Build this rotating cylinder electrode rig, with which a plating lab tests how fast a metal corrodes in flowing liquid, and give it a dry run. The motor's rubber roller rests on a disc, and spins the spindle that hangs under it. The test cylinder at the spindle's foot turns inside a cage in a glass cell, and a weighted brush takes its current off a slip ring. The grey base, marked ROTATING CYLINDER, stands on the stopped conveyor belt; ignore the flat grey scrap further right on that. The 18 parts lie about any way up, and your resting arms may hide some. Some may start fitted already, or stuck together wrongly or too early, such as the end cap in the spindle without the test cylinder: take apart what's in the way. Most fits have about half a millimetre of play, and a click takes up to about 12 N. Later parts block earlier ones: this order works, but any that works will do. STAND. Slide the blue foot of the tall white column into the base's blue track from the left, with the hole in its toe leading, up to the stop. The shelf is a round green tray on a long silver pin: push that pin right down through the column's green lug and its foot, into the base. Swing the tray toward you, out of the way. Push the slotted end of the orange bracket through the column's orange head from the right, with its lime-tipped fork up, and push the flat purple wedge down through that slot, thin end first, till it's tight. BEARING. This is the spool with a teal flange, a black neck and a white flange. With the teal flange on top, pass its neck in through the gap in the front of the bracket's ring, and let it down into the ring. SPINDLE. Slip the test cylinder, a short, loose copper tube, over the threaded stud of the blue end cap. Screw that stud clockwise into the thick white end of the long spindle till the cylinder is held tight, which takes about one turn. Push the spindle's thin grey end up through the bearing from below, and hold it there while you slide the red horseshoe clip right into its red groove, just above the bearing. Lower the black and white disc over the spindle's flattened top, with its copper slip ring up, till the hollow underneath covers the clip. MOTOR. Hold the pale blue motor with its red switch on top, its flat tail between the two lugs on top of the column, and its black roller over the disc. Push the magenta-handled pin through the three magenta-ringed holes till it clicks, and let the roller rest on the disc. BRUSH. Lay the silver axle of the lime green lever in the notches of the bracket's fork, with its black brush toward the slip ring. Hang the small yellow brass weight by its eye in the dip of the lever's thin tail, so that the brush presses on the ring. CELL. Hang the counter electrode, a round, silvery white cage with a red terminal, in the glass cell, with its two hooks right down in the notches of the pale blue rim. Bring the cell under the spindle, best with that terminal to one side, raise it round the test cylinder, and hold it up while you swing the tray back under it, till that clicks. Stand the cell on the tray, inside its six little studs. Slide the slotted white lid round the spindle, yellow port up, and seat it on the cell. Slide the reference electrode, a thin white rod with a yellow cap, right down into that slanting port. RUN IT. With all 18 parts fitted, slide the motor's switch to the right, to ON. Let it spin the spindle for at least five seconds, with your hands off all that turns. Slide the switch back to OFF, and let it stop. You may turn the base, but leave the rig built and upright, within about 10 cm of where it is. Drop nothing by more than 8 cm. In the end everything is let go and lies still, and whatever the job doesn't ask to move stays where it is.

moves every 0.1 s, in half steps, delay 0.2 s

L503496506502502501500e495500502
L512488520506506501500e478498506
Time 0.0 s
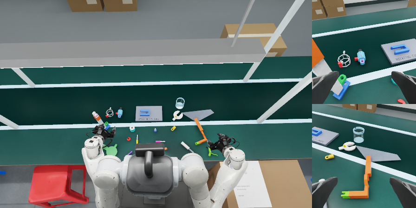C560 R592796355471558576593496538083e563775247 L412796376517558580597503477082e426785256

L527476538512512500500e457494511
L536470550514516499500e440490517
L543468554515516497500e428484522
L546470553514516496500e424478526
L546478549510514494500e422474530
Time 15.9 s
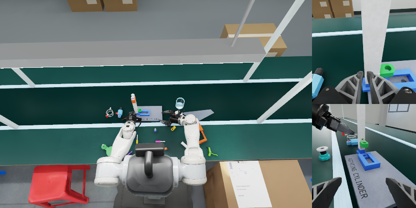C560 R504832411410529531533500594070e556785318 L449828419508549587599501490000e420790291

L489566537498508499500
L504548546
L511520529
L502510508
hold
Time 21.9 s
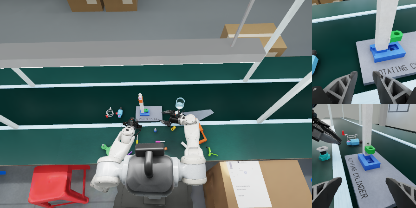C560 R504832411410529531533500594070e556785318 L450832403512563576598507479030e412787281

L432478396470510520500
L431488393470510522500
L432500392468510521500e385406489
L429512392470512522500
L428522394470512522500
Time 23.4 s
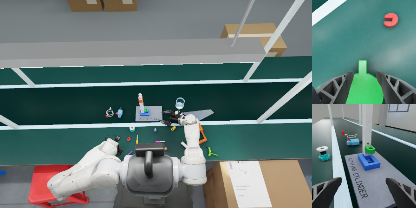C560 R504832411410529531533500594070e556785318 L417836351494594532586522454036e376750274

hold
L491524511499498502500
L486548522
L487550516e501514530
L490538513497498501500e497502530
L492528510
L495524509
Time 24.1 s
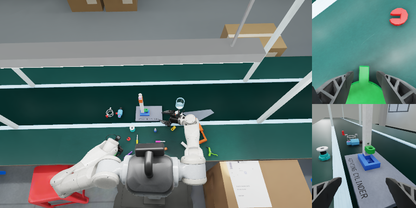C560 R504832411410529531533500594070e556785318 L416844355493595532586522455036e376753277

L498516503500500500464
L497506501500500500464e495494509
L500502500501500498478e495492509
L500502500500500500485
L498502499498500499485
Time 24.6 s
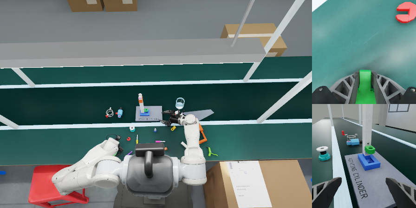C560 R504832411410529531533500594070e556785318 L415847356493594532587522455016e377754280

L498502499498500499485
hold
hold
hold
hold
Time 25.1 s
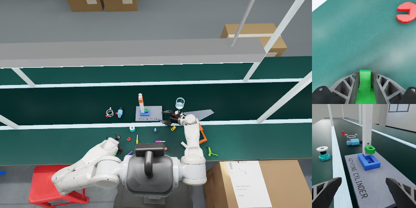C560 R504832411410529531533500594070e556785317 L415847356493595531587521455016e375750281

R499484497496500507492 L501472498
R501468494493500512492 L501442498
R502454492493500517485 L523416517507504488490
R504448489491500520489 L543410526508506473490e464388532
R506426485486500529477 L560418536513510457490e469368544
R508408482483500534482e519504478 L571428541516512450490
R507404479480500539491e521504475 L575436537513512448490
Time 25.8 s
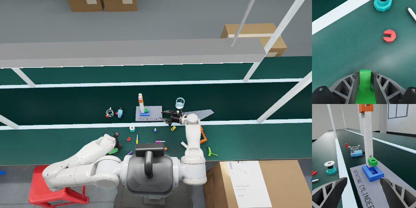C560 R505819408405515529531515594045e556786315 L423829360513593536588506453016e371735285

R507412472479498541500 L572436540513512448490
R506432473478500545500 L568436542513512448490
R507448474477502546500 L569436541513510448490
R506466476478500540500e500508475 L571432546514510446490
R506472481482500536500e506506476 L572432544515510444490
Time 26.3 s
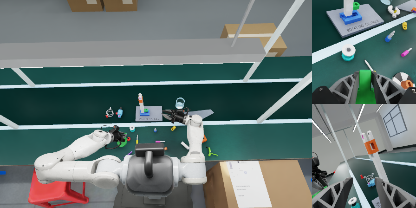C560 R507798403406483530520544588036e557787309 L443812369559569541576469443016e370725289

R504488484487500523500 L568434547515508444490
R500494488490500515500 L569432545514510446490
R498494495495500509500 L570432543514510446490
R499496497e517496498 L570432543514510446490
Re523494499 L570434543514510446490
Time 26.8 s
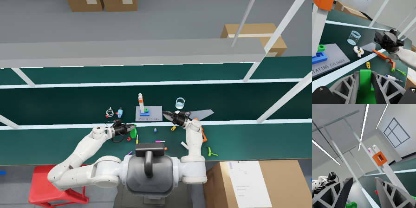C560 R508793399411468532510556582036e557789305 L463795380589525539546444431016e377753286

R497506496 L569432545515508444490
L568434542515508444490
L568434542512510445490
Re520494502 L559442537510510453490
Re522492501 L551450533511508460490
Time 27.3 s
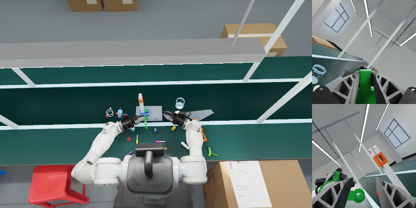C560 R508793399411467532510556583036e559788305 L482777390591473530508439421016e395775296

R498504499 L535466524508504470490
L523476517504502480490
L509486509503502490490
L503492504
L499496502
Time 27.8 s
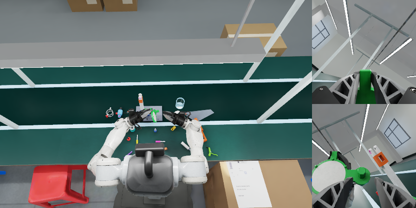C560 R508793399411467532509556583036e561788305 L490770395584451524490444418016e409783306

L501494498
L501494498
L501494498
L500496500
L500496500
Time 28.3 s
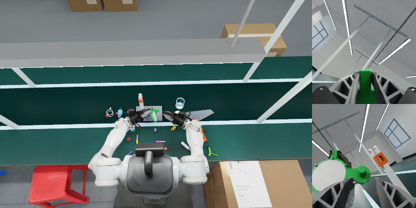C560 R508793399411467532509556583036e561788305 L490769395583450524490444418016e409783307

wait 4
R478488506499498497500
R456476510498498495500
R452474508
R463484505
R471490507
R474488506
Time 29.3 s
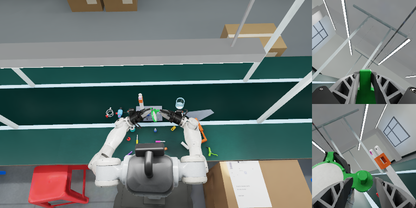C560 R501790402410469532511556582036e560788306 L490769395583450524490444418016e410783307

R483492502500498500464e504498505
R493496501500498500464e508498502
R498500499501500498479
R497500496500500500485
R497500496500500500485
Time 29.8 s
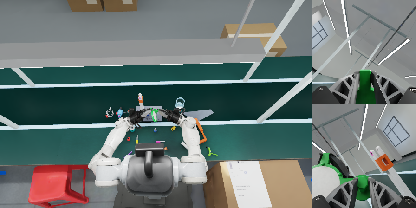C560 R497788403410470532510556582016e560788307 L490769395583450523490445417016e410783307

R499500497500498500485
hold
hold
hold
hold
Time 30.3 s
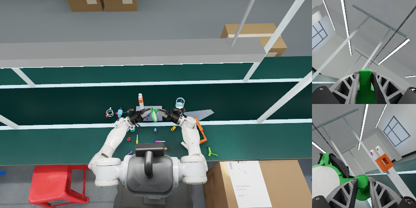C560 R497788403410470532510556582016e560788307 L490769395583450523490445417016e410783307

L500502500499498502520
L500502500499498502520
L500500500500500500516
hold
hold
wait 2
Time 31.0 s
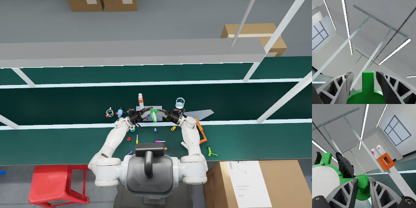C560 R497788402410470531510556582016e560788307 L490769395583450524491444418035e409783306

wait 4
L479512493
L459526487
L447534489
L447532489
L468518496
L489506503
hold
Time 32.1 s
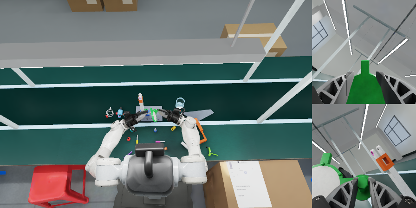C560 R497788402410470532510556582016e560788307 L480775392584451524490444418035e405782304

hold
R493504505503498490490 L491512504501494507500
R487508511506496481490 L484526507503490515500
R482510515508494473490 L480538507505486523508
R481510517509492468490 L478544511505484528508
R474514522513488457490 L470558513506478535512
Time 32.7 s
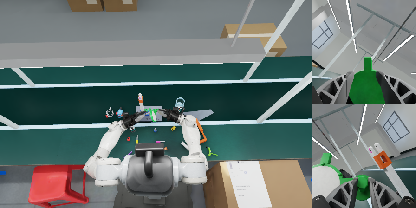C560 R495790405406480529515552584016e562786311 L477780393587459529502445416038e402780301

R468518528517486448490 L464570516508474543508
R466516532518486446490 L462576515508472548512
R466516532517486445490 L462574515509472546509
R466516532518484443490 L464572512507474545512
R468516533518484443490 L463572514507472545508
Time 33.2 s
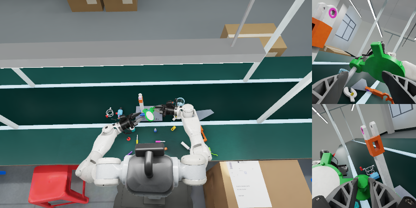C560 R488796412404521519525532591016e565778324 L468799398587492548541459418057e394776295

R470518534517486445490 L463572514509472546509
R468518533517486445490 L464574512509474546506
R462522536517486448490 L469564510507478541500e503504479
R458524543516486450490 L475554509505480532500e508508482
R459528541509492468490 L480536507504484523500
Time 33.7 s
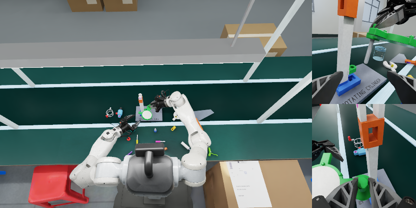C560 R481802421424563514522505597016e561766339 L458819402570522569571489431069e390773289

R461524538504496489490 L489526503502490517500
R485520524 L496514503500496509500
R496508507 L501504498
hold
R497500498
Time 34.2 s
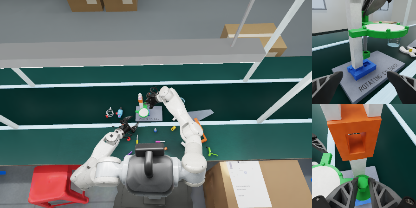C560 R474807428433573514519498598016e550759348 L455825403560529574578500437069e391774287

R497500498
R497500498
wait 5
R503502499504496497490
R507502499507492495490
R507500499504494497490
R506500501
R506502501
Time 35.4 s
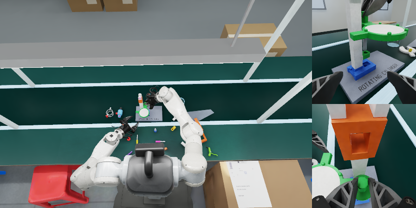C560 R474807428433573514515495599016e550758348 L455825403560529574578500437069e391774287

R504502500
R504502500
R506502501
R506502501
R503502502
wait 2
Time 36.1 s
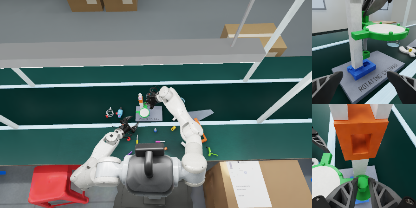C560 R475807428434573514515495599016e551758348 L455825403560529574578500437070e391774287

hold
hold
R501498498495506504490
R502496497493510508490
R502500497497506505490
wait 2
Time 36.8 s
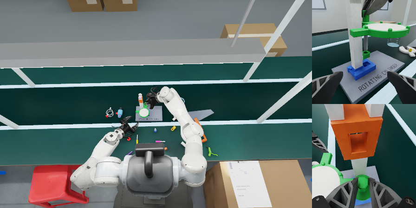C560 R475807427432572514519499598016e551759347 L455825403560529574578500437070e391774287

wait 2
R503502502499502502490
R503504504
R503506502
R500506500
R498506499
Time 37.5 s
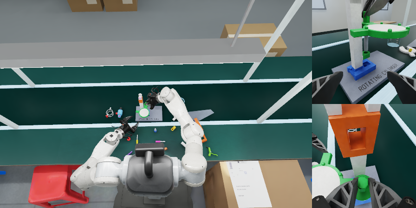C560 R475807428431571515520499598016e552760347 L455825403560529574578500437070e391774287

R498508499
R497508501
R497508501
R498508499
R500500500
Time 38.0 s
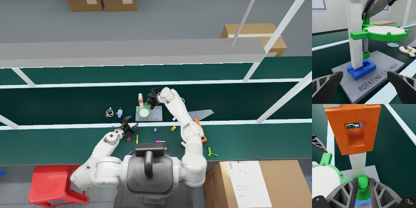C560 R475808428431571515520499598016e551760347 L455825403560529574578500437070e391774287

R500500500
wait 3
R498500499
R497500496
R497502496
R499506497
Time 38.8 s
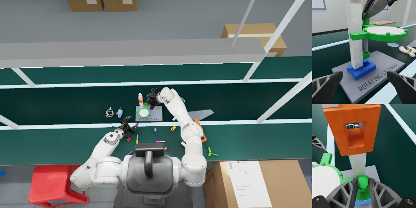C560 R475808428431571515520499598016e551760347 L455825403560529574578500437070e391774287

R500510500
R500510500
R501510498
R501510498
R500510500
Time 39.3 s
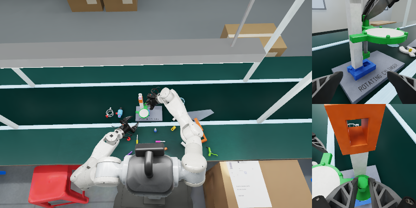C560 R475809428431571515520499598016e551761347 L455825403560529574578500437070e391774287

R500510500
R500508500
R500508500
R500510500
R500510500
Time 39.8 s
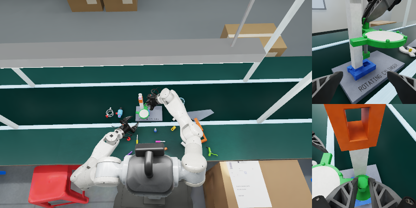C560 R475811428431571515520499598016e550761347 L455825403560529574578500437070e391774287

R500510500
R500510500
R501508498
R501508498
R500508500
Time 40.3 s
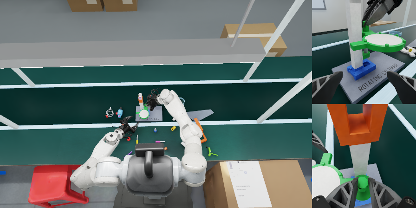C560 R475813428431571515520499598016e550761347 L455825403560529574578500437070e391774287

R500508500
R500510500
R500510500
R500508500
R500508500
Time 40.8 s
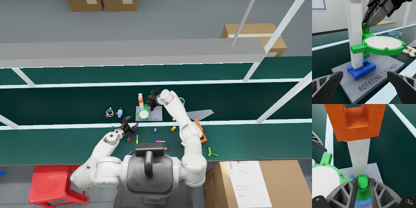C560 R475814428431571515520499598016e549761346 L455825403560529574578500437070e391774287

R500510500
R501510498
R501510498
R500510500
R500508500
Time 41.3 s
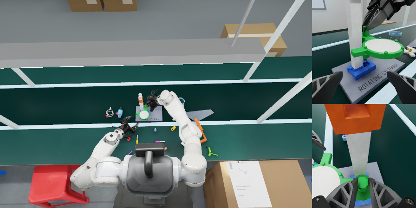C560 R475816427431571515520499598016e549762346 L455825403560529574578500437070e391774287

R500508500
R500508500
R500510500
R501510498
R501510498
